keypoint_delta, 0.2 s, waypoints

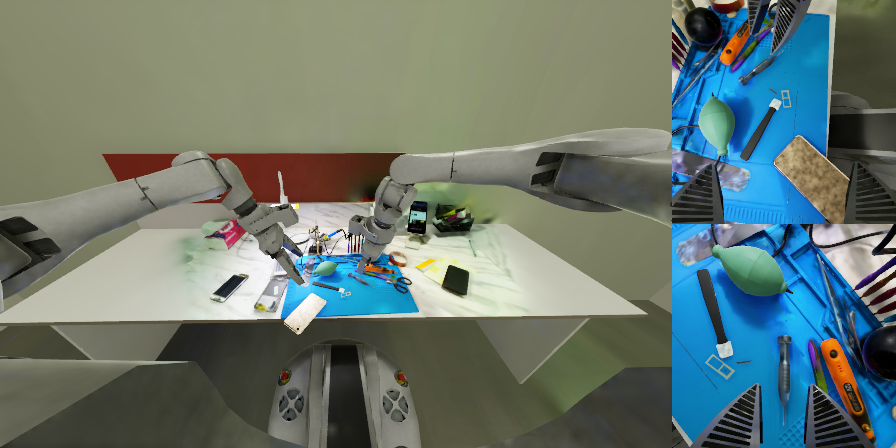R 103 492 539, -12 95 27, 59 -15 79, 42. L -115 428 472, 46 89 8, 17 0 -99, 119. Base. Camera 592, 0 50 87, 100 0 0

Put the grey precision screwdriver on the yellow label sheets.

R499503502502499505497500498 L500500500500500500499500500 B500500500
